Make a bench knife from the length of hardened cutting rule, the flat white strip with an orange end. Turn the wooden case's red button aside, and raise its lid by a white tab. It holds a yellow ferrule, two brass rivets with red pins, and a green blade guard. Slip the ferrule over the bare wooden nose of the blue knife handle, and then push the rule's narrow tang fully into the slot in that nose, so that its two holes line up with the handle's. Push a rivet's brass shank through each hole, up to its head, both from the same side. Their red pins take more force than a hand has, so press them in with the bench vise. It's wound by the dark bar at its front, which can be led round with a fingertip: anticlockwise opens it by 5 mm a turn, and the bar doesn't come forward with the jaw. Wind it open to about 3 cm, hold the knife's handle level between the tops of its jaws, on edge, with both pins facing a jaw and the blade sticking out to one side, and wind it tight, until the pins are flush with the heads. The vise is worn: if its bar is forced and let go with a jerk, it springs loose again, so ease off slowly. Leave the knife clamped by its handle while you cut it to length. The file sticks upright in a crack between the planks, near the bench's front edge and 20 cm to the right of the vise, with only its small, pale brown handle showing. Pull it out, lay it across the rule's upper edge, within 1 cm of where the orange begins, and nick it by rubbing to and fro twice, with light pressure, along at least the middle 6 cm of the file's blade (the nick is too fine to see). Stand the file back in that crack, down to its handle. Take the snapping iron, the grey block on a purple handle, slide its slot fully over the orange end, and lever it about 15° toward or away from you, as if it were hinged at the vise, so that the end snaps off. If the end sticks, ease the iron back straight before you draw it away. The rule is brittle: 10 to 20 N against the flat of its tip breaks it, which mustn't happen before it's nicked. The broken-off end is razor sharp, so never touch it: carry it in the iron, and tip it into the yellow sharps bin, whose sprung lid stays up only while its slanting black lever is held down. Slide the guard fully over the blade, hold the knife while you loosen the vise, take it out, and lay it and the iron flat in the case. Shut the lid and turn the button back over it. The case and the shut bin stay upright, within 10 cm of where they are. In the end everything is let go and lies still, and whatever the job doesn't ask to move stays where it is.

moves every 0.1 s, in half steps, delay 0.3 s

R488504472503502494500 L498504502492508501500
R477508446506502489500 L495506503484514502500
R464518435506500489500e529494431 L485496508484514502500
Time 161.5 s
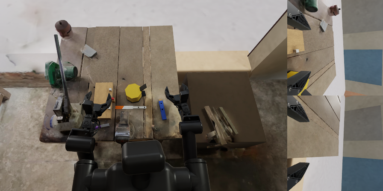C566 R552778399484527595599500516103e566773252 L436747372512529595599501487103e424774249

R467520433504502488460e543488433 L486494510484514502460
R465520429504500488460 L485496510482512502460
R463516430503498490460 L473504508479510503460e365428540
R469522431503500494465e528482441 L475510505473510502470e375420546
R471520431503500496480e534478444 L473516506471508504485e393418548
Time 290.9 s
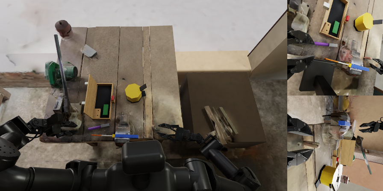C566 R522792322408525529526486596037e615740237 L402760315551585513526500403029e389644256

R496504512489500507500
R497502506494500503500
hold
hold
hold
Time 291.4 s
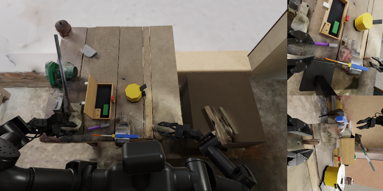C566 R521793325406523526526499597037e613743240 L402760315551585513526500403029e389644256

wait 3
R484504502500492500500
R471506504500486500500
R470502510502486500500
R485500508502492500500
R487500506500494500500
R486504502500492500500
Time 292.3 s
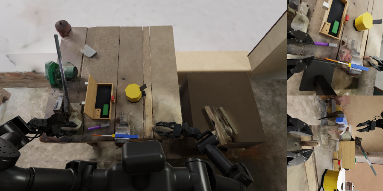C566 R517794325404523519519500598037e611746242 L402760315551585513526499403029e389644256

R483502504502492500500
R485502506500494500500
R485502506500494500500
R485502504502492500500
R492500503
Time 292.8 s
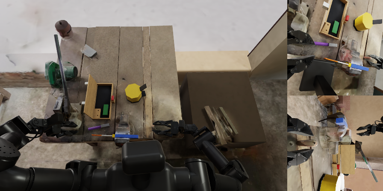C566 R513795326403523512512500599037e608750246 L402760315551585513526499403029e389644256

R497500504
hold
hold
hold
R500500500500500500463
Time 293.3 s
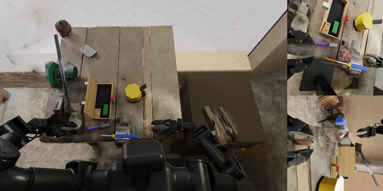C566 R511795327403522508509500600037e606752249 L402760315551585513526499403029e389644256

R498500500500500500463
R500500500500500500474
R500498500500500500482
R500498500500500500482
R500500500500500500482
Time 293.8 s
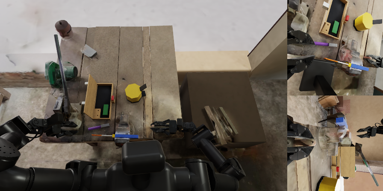C566 R511796327403522508509500600019e607751249 L402760315551585513526499403029e389644256

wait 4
R500464500
R500430500
R500410500
R500414498
R500414498
R502414500
R500416500
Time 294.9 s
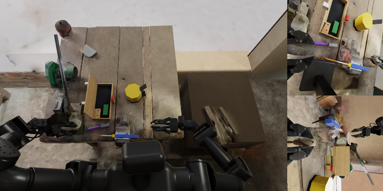C566 R511782327403522508509500600019e612745249 L402760315551585513526499403029e389644256

R500416500
R489424509492500503490
R477434519481502506490
R467444532474504511490
R461450535470504512490
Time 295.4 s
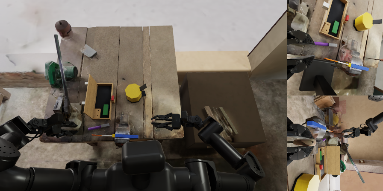C566 R511761327403522508509502600019e619734251 L402760315551585513526499403029e389644256

R458456539468504514490
R458454541470504514490
R458456541468504512490
R460456539468504512490
R460456539468504514490
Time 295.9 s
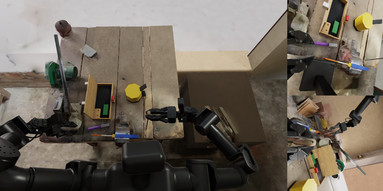C566 R502749335401514506511532594019e615739261 L402760315551585513526499403029e389644256

R460458539468504514490
R456462538468504512490
R455466536466504512490
R449476531465502507490
R444488527465502505490
